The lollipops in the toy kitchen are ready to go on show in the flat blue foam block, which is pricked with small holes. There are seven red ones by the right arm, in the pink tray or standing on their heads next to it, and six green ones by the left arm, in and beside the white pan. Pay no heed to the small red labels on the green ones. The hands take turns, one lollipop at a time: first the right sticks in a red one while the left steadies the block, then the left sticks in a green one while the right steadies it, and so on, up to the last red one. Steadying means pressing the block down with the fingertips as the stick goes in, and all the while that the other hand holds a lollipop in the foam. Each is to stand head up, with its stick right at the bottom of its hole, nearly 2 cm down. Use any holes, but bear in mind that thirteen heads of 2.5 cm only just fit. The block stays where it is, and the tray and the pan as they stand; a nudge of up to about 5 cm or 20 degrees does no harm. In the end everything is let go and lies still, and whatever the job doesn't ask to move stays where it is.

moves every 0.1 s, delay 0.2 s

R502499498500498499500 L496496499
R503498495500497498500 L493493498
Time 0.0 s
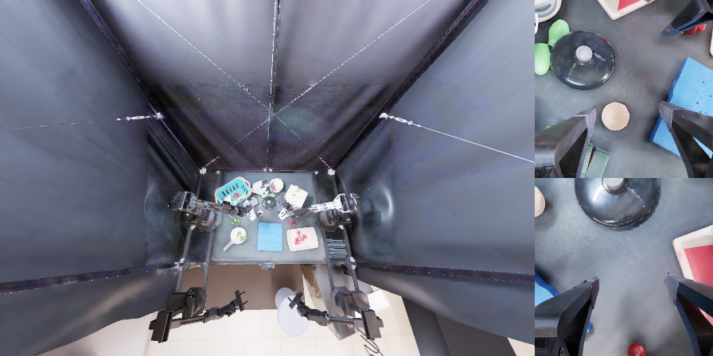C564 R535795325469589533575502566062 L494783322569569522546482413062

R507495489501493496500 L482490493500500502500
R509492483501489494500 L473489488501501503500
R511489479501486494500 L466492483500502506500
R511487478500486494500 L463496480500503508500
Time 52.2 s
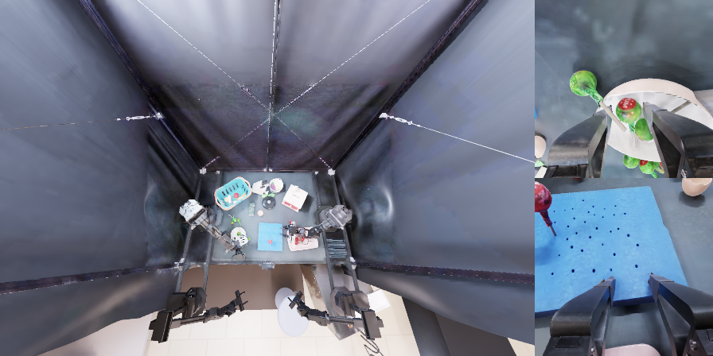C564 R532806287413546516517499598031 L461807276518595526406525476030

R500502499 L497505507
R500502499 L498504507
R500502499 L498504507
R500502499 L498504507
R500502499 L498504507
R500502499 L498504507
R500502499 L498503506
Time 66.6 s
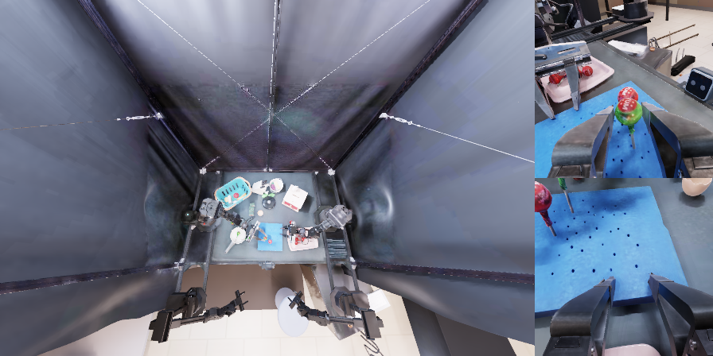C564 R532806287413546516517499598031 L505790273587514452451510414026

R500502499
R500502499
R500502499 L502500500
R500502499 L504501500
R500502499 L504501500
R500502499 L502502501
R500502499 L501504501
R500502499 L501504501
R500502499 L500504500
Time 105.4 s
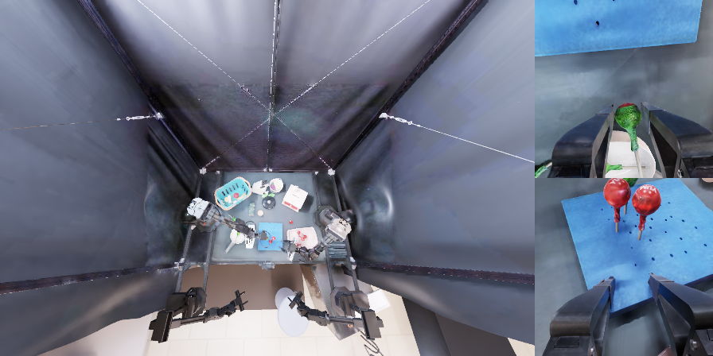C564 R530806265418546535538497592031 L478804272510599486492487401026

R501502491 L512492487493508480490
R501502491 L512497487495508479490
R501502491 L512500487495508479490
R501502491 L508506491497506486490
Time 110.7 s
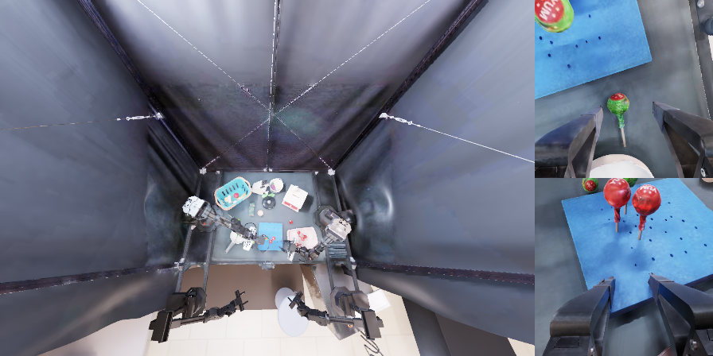C564 R530806265418546535538497592031 L483798267520596481474487404050

R501502491 L502488498513501512500
R501502491 L502493498511500509500
R501502491 L502495498509500507500
R501502491 L502500497505500503500
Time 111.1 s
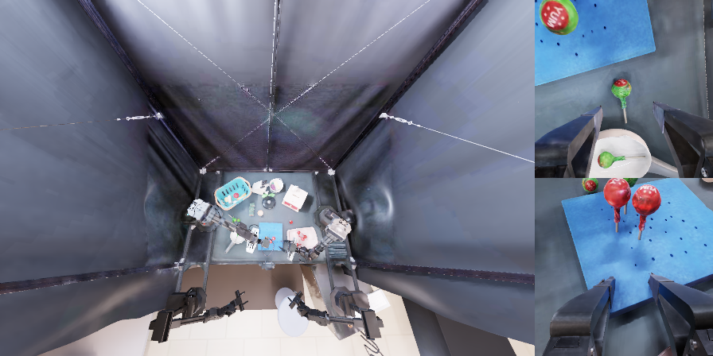C564 R530806265418546535538497592031 L483795267503600496475497403050

R501502491 L503504497
R501502491 L504503497
R501502491 L504501497
R501502491 L503500497
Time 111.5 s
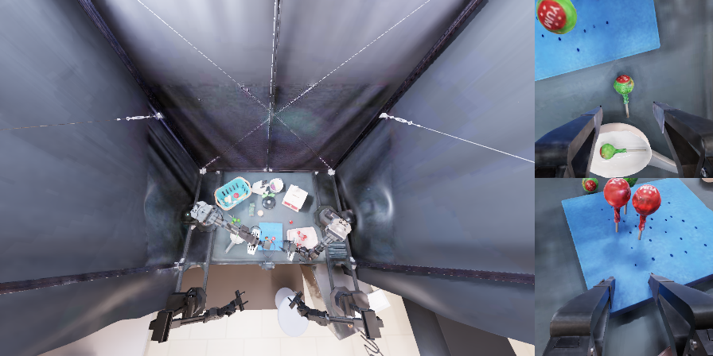C564 R530806265418546535538497592031 L483796267500600501475501403050

R501502491 L503499497
R500502492 L502499497
R501502491 L502499497
R501502491 L502499497
R501502491 L502499497
R501502491 L502499497
R501502491 L502499498
R501502491 L502499498
R501502491 L502499499
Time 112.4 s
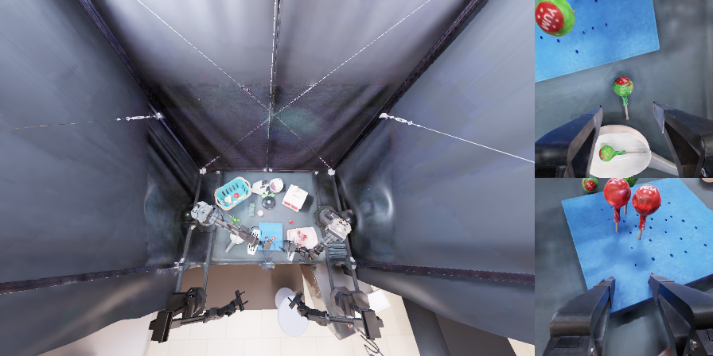C564 R530806265418546535538497592031 L483796267500600501475501403050

R501502491 L502499499
R501502491 L502499499
R501502491
R501502491
R501502491
R501502491
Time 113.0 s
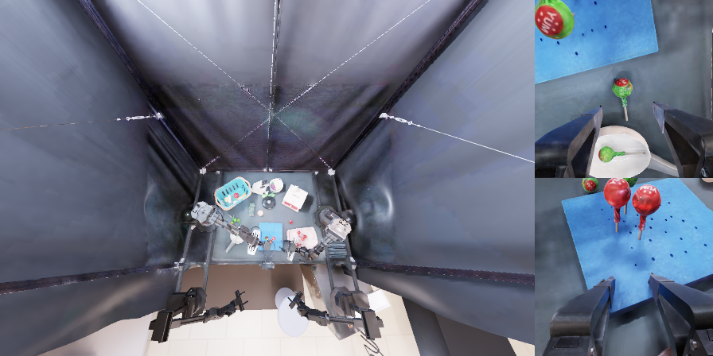C564 R530806265418546535538497592031 L483796267501600501475501403050

R501502491 L500504501500500501483
R501502491 L499509502501499502483
R501502491 L499517503501498503490
R501502491 L498521503500498504500
R501502491 L498517504500498503500
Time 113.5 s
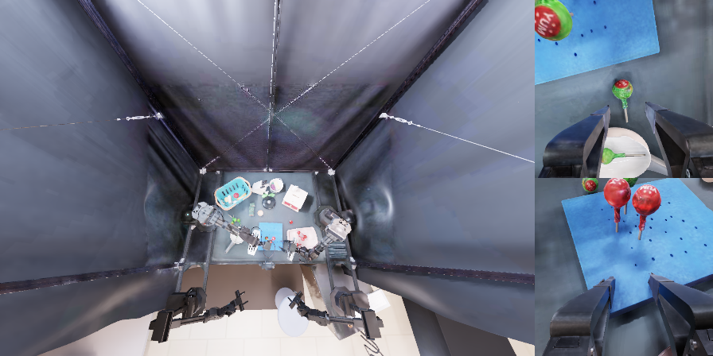C564 R530806265418546535538497592031 L483798267499600501476501403034

R501502491 L497516505500498502500
R501502491 L497517505
R501502491 L496517505501499502500
R501502491 L495515506501499503500
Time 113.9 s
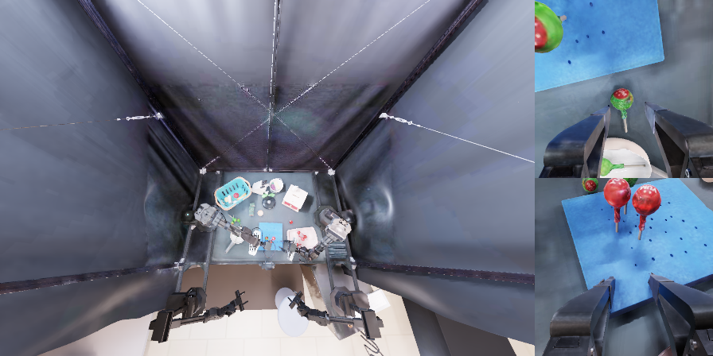C564 R530806265418546535538497592031 L483803266498600501477500403034

R501502491 L495513507501498503500
R501502491 L496511506
R501502491 L496511506
R501502491 L496510505
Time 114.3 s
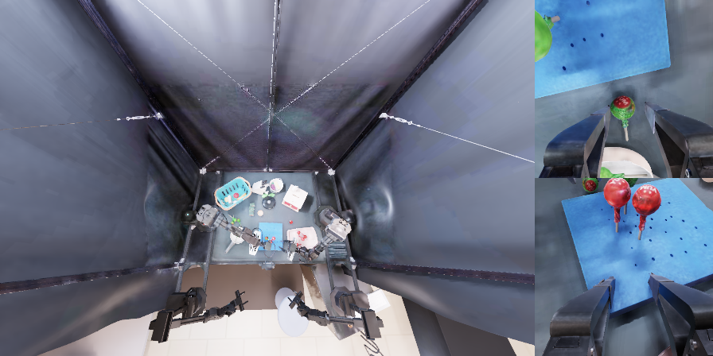C564 R530806265418546535538497592031 L483807267497600502477501403034

R501502491 L496509505
R501502491 L495508505
R501502491 L496506505
R501502491 L495504505
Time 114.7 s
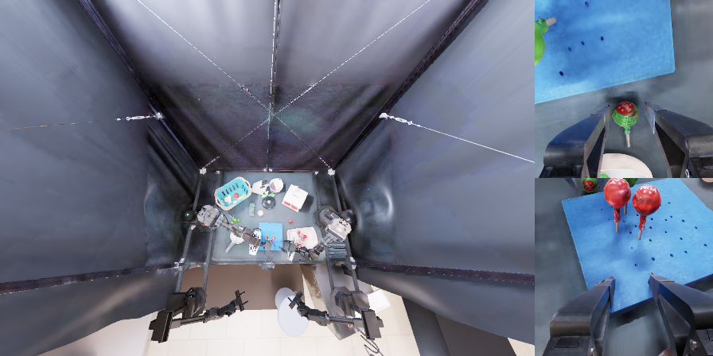C564 R530806265418546535538497592031 L483809267497600502477501403034

R501502491 L496503505
R501502491 L496503505
R501502491 L496503505
R501502491 L496503505
R501502491 L496503505
R500502492 L496503505
R501502491 L496503505
R501502491 L496503505
R501502491 L496503505
R501502491 L496503505
R501502491 L496503505
R501502491 L496503505
R501502491 L496503505
R501502491 L498502504
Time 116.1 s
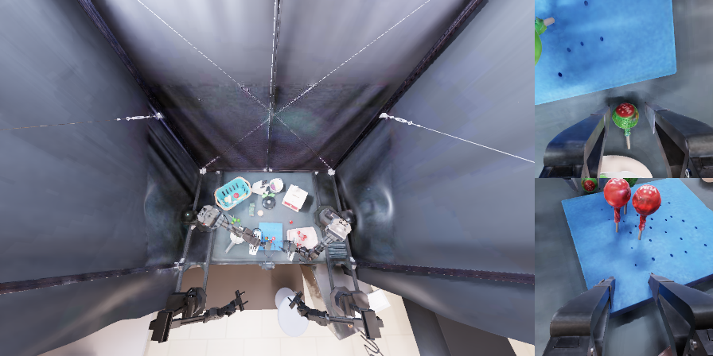C564 R530806265418546535538497592031 L483810267496600502478501403034

R501502491 L498501503
R501502491
R501502491
R501502491
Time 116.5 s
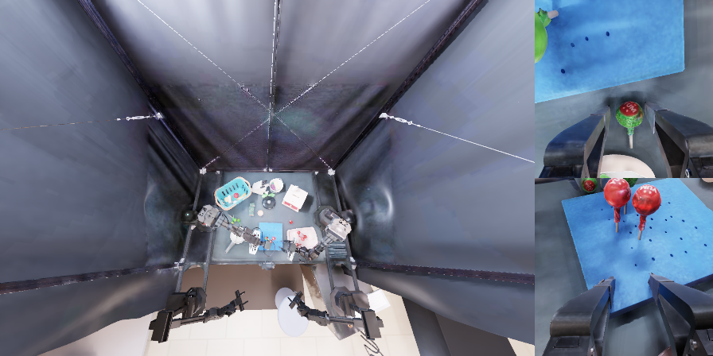C564 R530806265418546535538497592031 L482811268495600502478501402034

R501502491 L499500500500500500476
R501502491 L500499500500500500475
R501502491 L500499500500500500483
R501502491 L500499500500500500483
R501502491 L501499500500500500483
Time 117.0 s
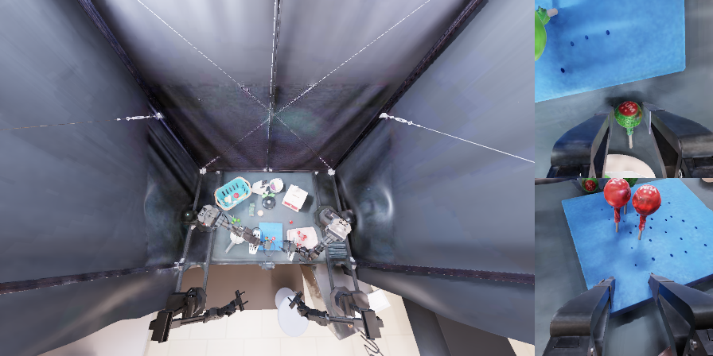C564 R530806265418546535538497592031 L482811268495600502478501402027

R501502491 L501497500
R501502491 L500496500
R501502491 L501487500
R501502491 L502478500
R501502491 L507469498494499495490
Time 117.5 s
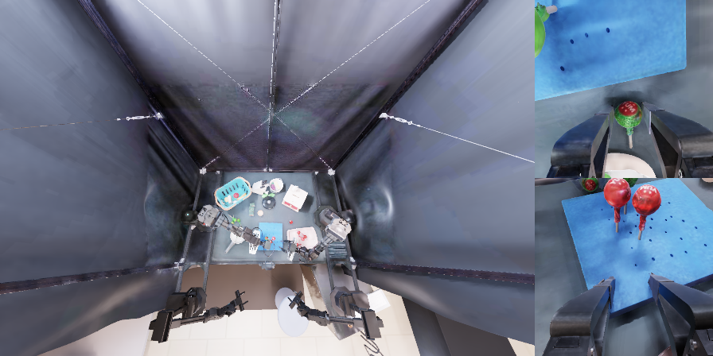C564 R530806265418546535538497592031 L481811268494600503478501402027

R501502491 L511464496489498491490
R501502491 L512470496485496487490
R501502491 L510479497484495485490
R501502491 L510485497484495483490
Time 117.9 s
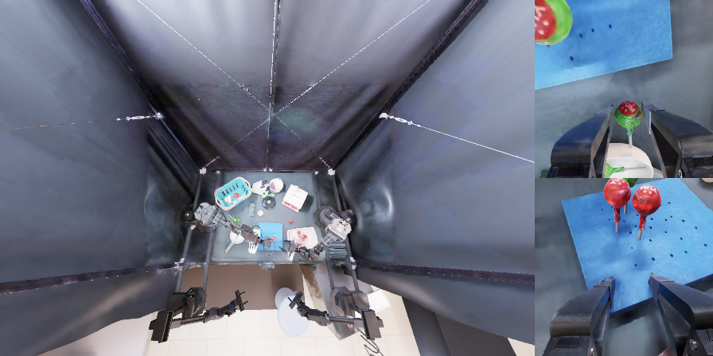C564 R530806265418546535538497592031 L483802268500600493481493402027

R501502491 L510486497484495483490
R501502491 L510487497485494482490
R501502491 L510487498486493481490
R500502492 L511487498488493480490
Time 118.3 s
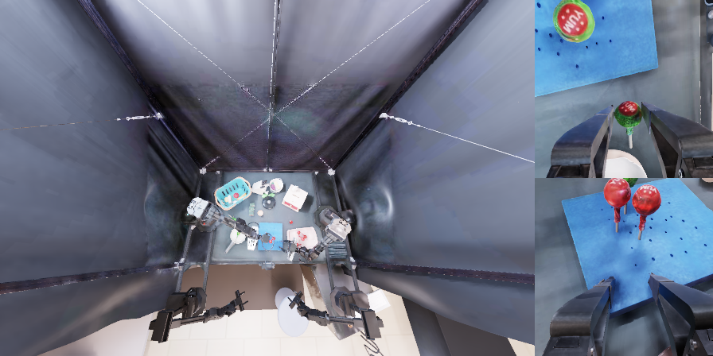C564 R530806265418546535538497592031 L486799267520595476485478403027

R500502492 L511487498490492480490
R501502492 L511488498492492479490
R501501492 L511487498493492479490
R501501492 L511487496496492478490
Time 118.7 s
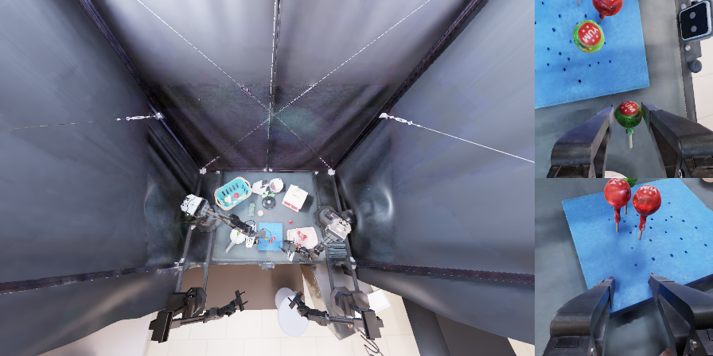C564 R530806265418546535538497592031 L489796268544584468489470405027

R501501492 L510486496498492478490
R501501492 L510487495501492478490
R501501492 L511486496503492478490
R501501492 L510487497505490480490
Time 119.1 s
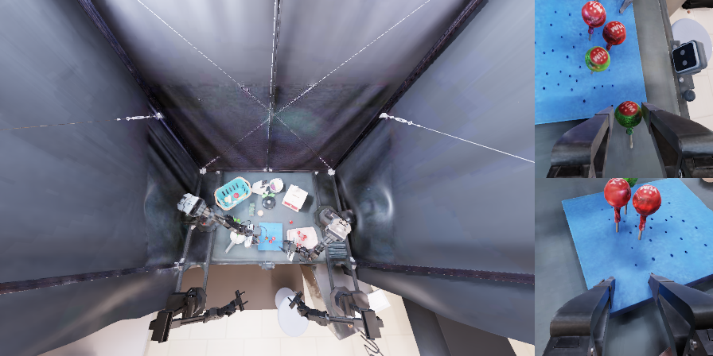C564 R530806265418546535538497592031 L494791268570566473491470405027

R501501492 L509489499506489481490
R501501492 L508493499509489483490
R501501492 L508494499511489484490
R501501492 L508494498512488485490
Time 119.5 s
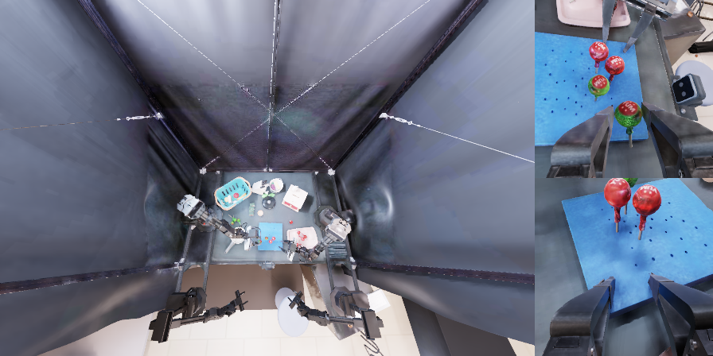C564 R530806265418546535538497592031 L497787268585551486498478403027

R501501492 L509491497513487485490
R501501492 L510490496513487486490
R501501492 L509490496513487487490
R501501492 L508491496511487488490
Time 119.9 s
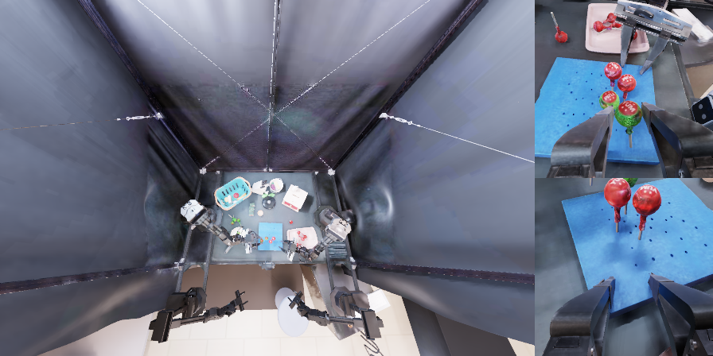C564 R530806265418546535538497592031 L499786269593537507511492401027

R501501492 L507492496510487489490
R501501492 L505495496508490492490
R501501492 L504498495507492494490
R501501492 L503502495504496497490
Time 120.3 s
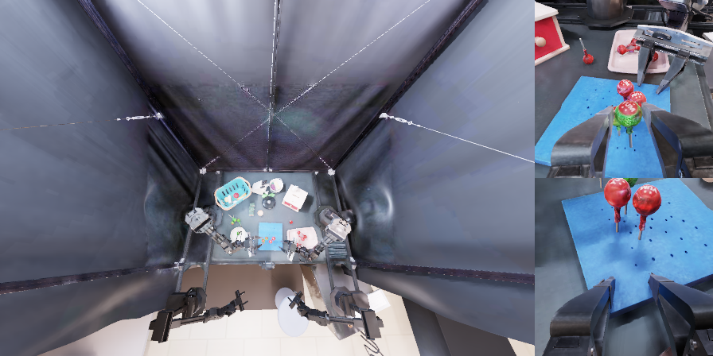C564 R530806265418546535538497592031 L501784269593524526527503404027

R501501492 L502505495
R501501492 L501504494
R501501492 L500501494
R501501492 L501499493
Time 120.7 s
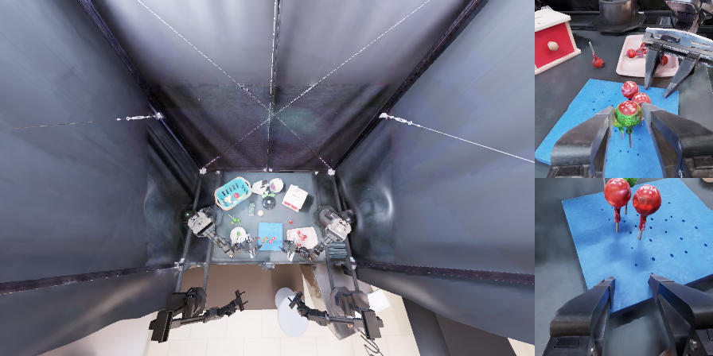C564 R530806265418546535538497592031 L502786269592521531531506405027

R501501492 L501498494
R501501492 L501498494
R501501492 L501497493
R501501492 L501497493
R501501492 L501497493
R501501492 L501498494
R501501492 L501498494
R501501492 L501498494
R501501492 L500498493
R501501492 L500498493
R501501492 L500497494
R501501492 L501498495
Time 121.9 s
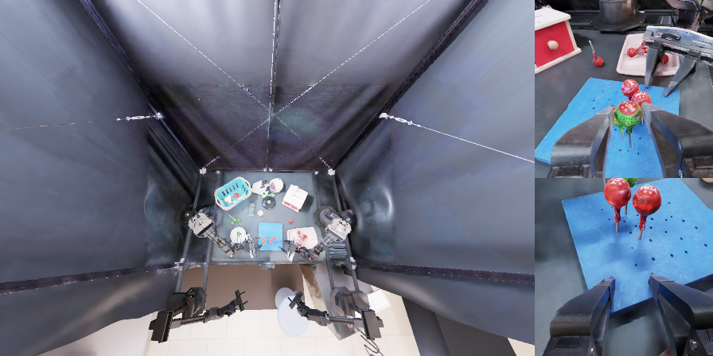C564 R530806265418546535538497592031 L502786269593521531531506405027

R501501492 L501498495
R501501492 L501498495
R501501492 L501498496
R501501492 L501498496
R501501492 L500498496
R501501492 L500498497
R501501492 L500498497
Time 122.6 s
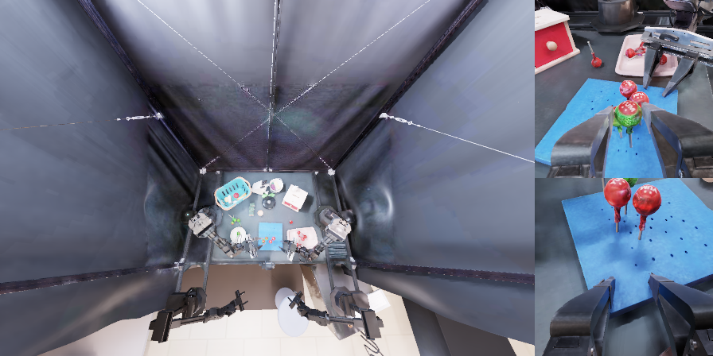C564 R530806265418546535538497592031 L502786268593521531531505405027

R501501492 L500499497
R501501492 L500499497
R501501492 L500499497
R501501492 L500499497
R501501492 L500501497
R501501492 L500502497
R501501492 L500505498
R501501492 L500506498
R501501492 L500505499
R501501492 L500505499
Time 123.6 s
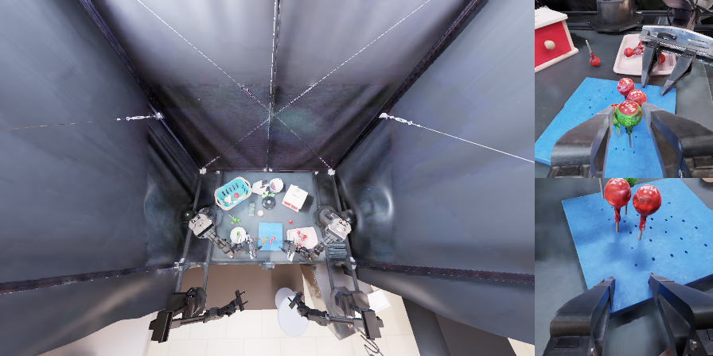C564 R530806265418546535538497592031 L502787268593521531530505405027

R501501492 L500506499
R501501492 L500504499
R501501492 L500503499
R501501492
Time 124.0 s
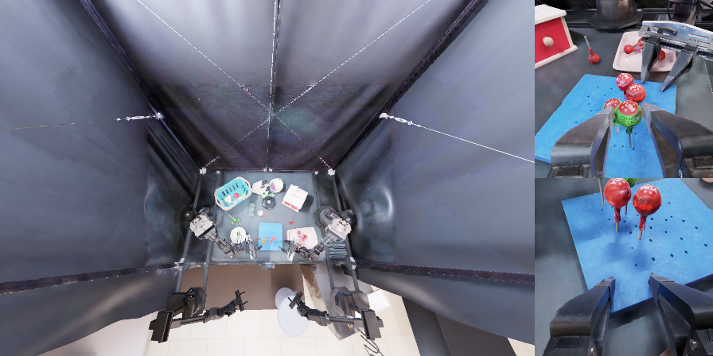C564 R530806265418546535538497592031 L502789268593521531530505405027

R501501492
R501501492
R501501492
R501501492
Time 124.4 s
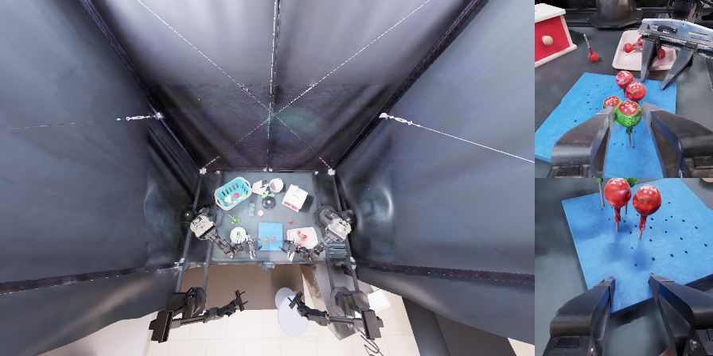C564 R530806265418546535538497592031 L502790267593520530530505405027

R501501492
R501501492
R501501492
R501501492
R501501492 L500500501
R501501492 L500501500
R501501492 L500504500
R501501492 L500506501
R501501492 L500506501
R501501492 L500507501
R501501492 L500508501
R501501492 L499509502
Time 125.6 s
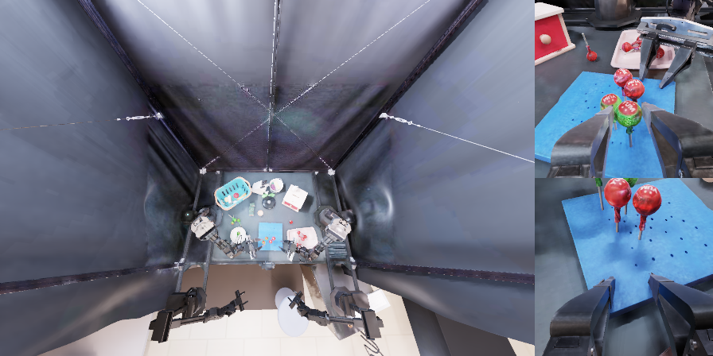C564 R530806265418546535538497592031 L502791267593520530530505405027

R501502492 L499508502
R501502492 L499508502
R501502493 L500508503
R501502493 L500508502
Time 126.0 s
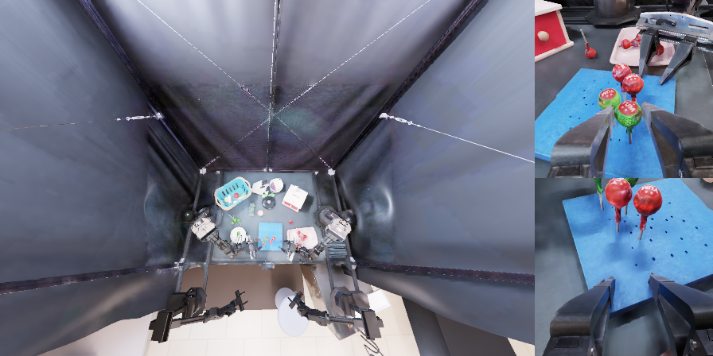C564 R530806265418546535538497593031 L502794267593520530529505405027

R501502493 L499508502
R501502493 L499507502
R501502493 L499510502
R501502493 L499511502
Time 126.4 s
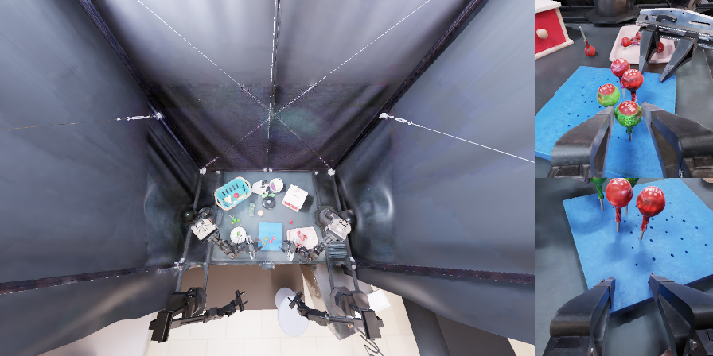C564 R530806265418546535538497593031 L502795267593519530530505405027

R501502493 L500500500500500500490
R501502493
R501502493
R501502493
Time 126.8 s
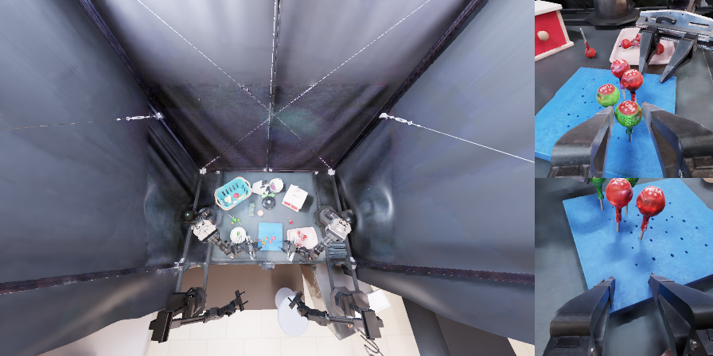C564 R530806265418546535538497593031 L502795267594518530530505405027

R501502493 L500501500500500500514
R501502493 L500501501500500500505
R501502493
R501502493
R501502493
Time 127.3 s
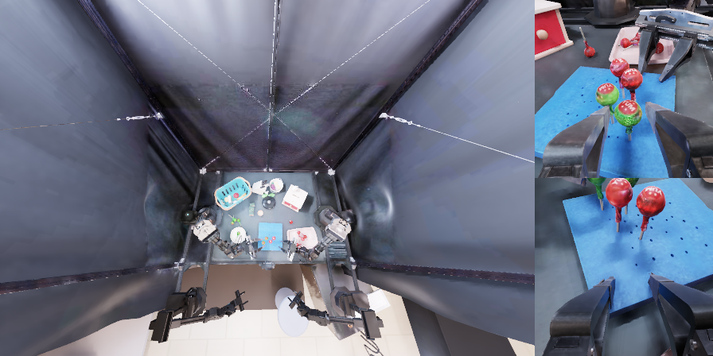C564 R530806265418546535538497593031 L502795267594518530529505405032

R501502493
R501502493
R501502493 L494499500
R501502493 L489498498
R503497492 L480498498500501502500
R504491492 L475496500500503503500
R508483491497496499500 L479497513498507508500
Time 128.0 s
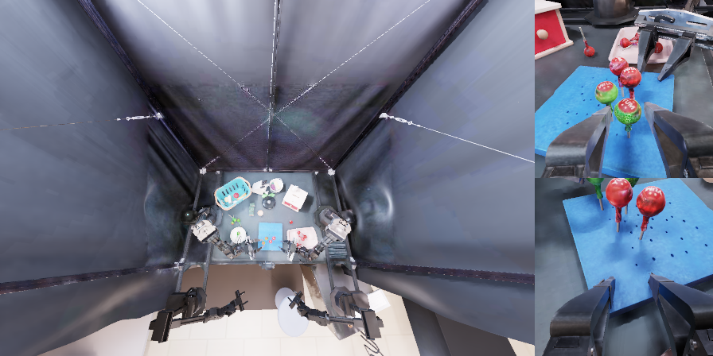C564 R530806265418546535538497593031 L498795266594519529528505404032

R510476490495494499500 L486501525498510513500
R510477492490490499519 L494505538496511516500
R510482495486487498519 L500509545496510518500
R507489497489490499511 L500507534497506512500
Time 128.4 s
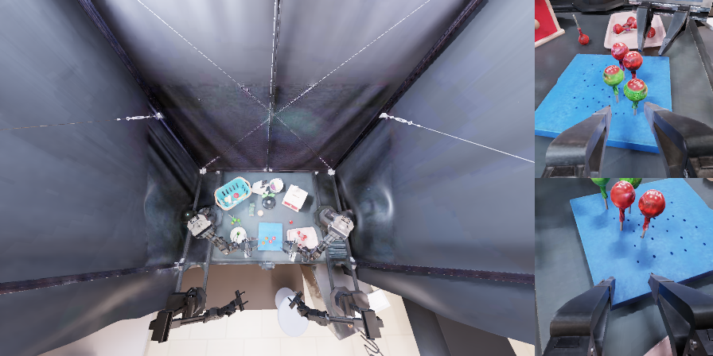C564 R533802262418550528533501595038 L493795270593531517516505401032

R505491500490492498500 L502508531497504511500
R505492500489492498500 L503511530497506513500
R505491500488492498500 L505510535498505513500
R507492501486491496500 L505514538498503512500
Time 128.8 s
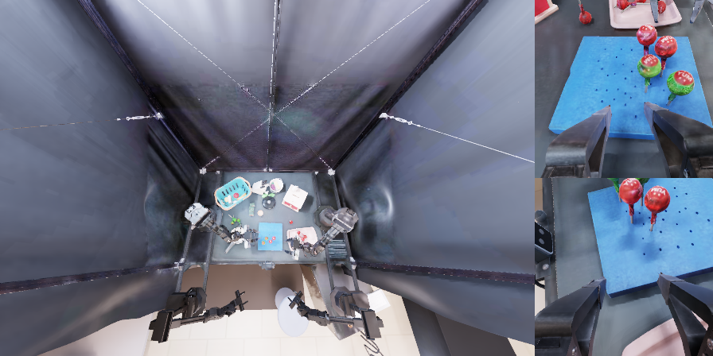C564 R536800261418556511522514597049 L495799281588547508507503400032

R509492501484490494500 L503518534499504512500
R510492502483489492500 L501516523500503508500
R511492502483490491500 L499513513500501504500
R513493501485490489500 L497512503
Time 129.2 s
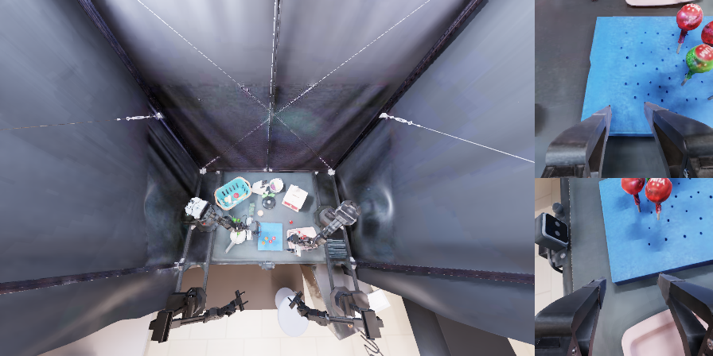C564 R539799262424563488514534593049 L497803293582558503504501400032

R515493501486490488500 L497512501
R516493502488490486500 L497509502
R517493502490490484500 L497508503
R515493500493491485500 L497506503
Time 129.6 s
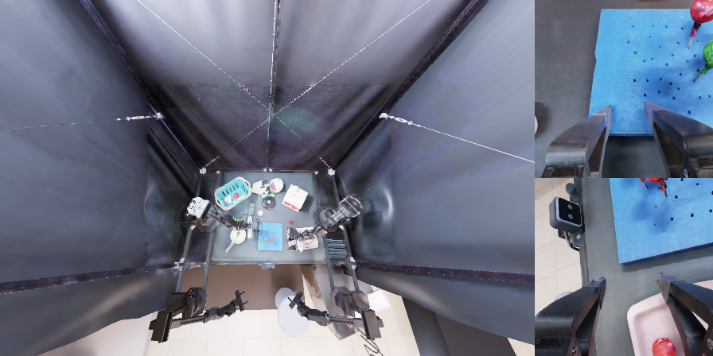C564 R544797262435570470512548587049 L497805293582558502503500400032

R510494502497494488500 L497505503
R509492502501491488500 L496505503
R509491504504490486500 L497505503
R510490503506490483500 L496505503
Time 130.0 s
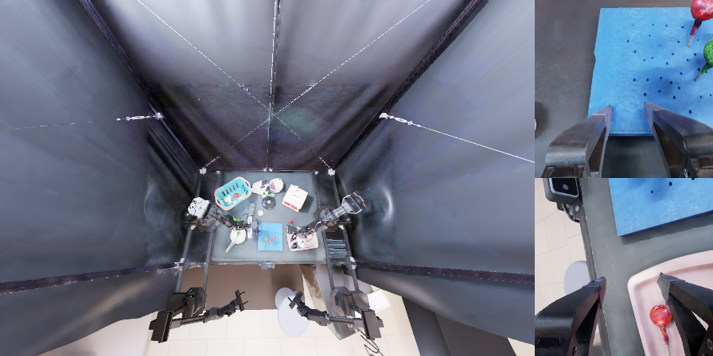C564 R550797262453579461515551585049 L497806293582558502503500400032

R510489503509491484500 L497505503
R510491503511491484500 L497505503
R508493504514491486500 L496505503
R509494503516491486500 L496505503
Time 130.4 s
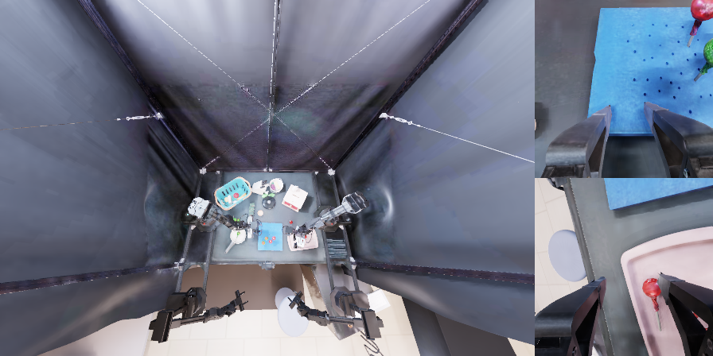C564 R555794264478592466517538591049 L497806293582558502503500400032

R509494501517491488500 L496505503
R508495500518491489500 L496505503
R506495500517492491500 L496505503
R505496500517493493500 L496505503
